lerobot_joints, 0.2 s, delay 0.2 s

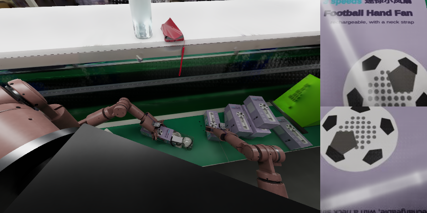R joints -100 99 84 -121 -4 67 5, 479 -207 31, 67 16 -73, 22 -98 -1, 78. L joints -87 -89 131 -121 -28 72 34, 316 82 35, 0 -71 -71, -100 1 0, 78. Torso joints 108. Base. Head 20 53. Camera 57 22 681, 57 21 -79, 33 -94 -1
{"right_j1.pos": -99.5, "right_j2.pos": 99.0, "right_j3.pos": 84.2, "right_j4.pos": -121.2, "right_j5.pos": -4.3, "right_j6.pos": 66.6, "right_j7.pos": 4.9, "right_grip.pos": 95, "left_j1.pos": -86.6, "left_j2.pos": -89.4, "left_j3.pos": 131.2, "left_j4.pos": -120.8, "left_j5.pos": -28.2, "left_j6.pos": 72.2, "left_j7.pos": 33.5, "left_grip.pos": 96, "t1.pos": 108.0, "forward.pos": 0.0, "left.pos": 0.0, "turn_left.pos": 0.0, "pan.pos": 19.5, "tilt.pos": 52.6}

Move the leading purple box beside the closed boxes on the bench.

{"right_j1.pos": -99.6, "right_j2.pos": 98.8, "right_j3.pos": 84.2, "right_j4.pos": -121.2, "right_j5.pos": -4.3, "right_j6.pos": 66.6, "right_j7.pos": 5.0, "right_grip.pos": 100, "left_j1.pos": -86.6, "left_j2.pos": -89.5, "left_j3.pos": 131.2, "left_j4.pos": -120.7, "left_j5.pos": -28.2, "left_j6.pos": 72.2, "left_j7.pos": 33.6, "left_grip.pos": 92, "t1.pos": 108.0, "forward.pos": 0.0, "left.pos": 0.0, "turn_left.pos": 0.0, "pan.pos": 19.4, "tilt.pos": 52.6}
